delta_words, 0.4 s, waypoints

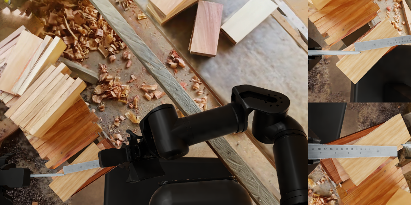R -105 1084 22, -47 88 -9, -19 0 98, 24. L -385 1016 -32, 34 94 1, 2 0 -100, 8. Camera 991, 0 98 19, 100 0 0

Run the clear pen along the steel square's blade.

R up 21 close 24 L left 8 up 17 near 12 tipaway 0 close 8
